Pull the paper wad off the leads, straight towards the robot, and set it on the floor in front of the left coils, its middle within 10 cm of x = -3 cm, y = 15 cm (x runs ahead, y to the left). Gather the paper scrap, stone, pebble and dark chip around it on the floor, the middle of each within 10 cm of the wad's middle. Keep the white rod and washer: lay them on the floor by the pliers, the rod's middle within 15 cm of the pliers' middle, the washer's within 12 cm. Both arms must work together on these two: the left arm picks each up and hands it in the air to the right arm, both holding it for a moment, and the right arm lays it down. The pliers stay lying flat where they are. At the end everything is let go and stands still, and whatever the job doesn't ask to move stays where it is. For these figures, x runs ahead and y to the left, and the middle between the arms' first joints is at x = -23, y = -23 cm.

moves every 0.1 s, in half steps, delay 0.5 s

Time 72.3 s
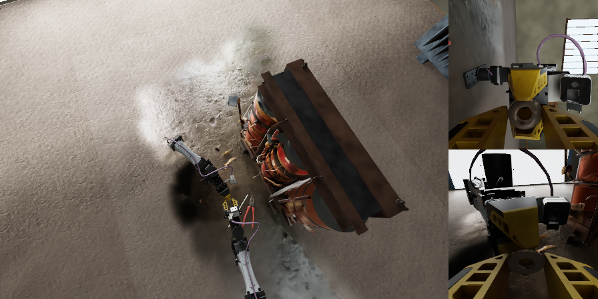C573 R507788263476506597597498525033 L511788266557507418502400493033

R498498499
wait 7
L500498500500500500514
L500498500500500500514
L500498500500500500512
hold
R504502500
R504502500
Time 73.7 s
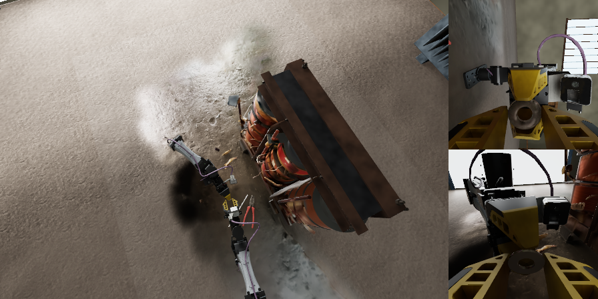C573 R507788263476507597597498525033 L511788266557507418502400493033

R504502500 L491512514502496492500
R503502499 L483524527502494486500
R524534476488512512490 L458578518531506486500
R546564453476522522490 L440624501562518490500
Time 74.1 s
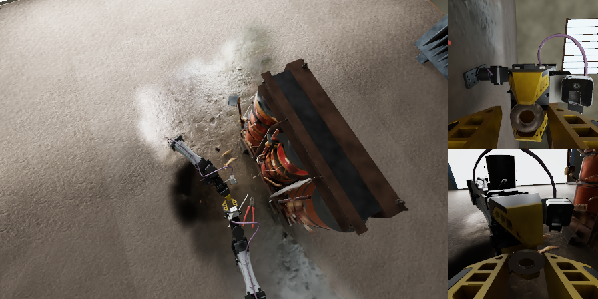C573 R506787263474506596596498526033 L511788265557507418502400493045

R590620436449548542490 L420646478585538494500
R624672434422570558490 L405654471595548496500
R636678442416582560490 L403640490592554488500
R634668441422584554490 L400620506586558481500
R619646439430582546490 L408596527574558475500
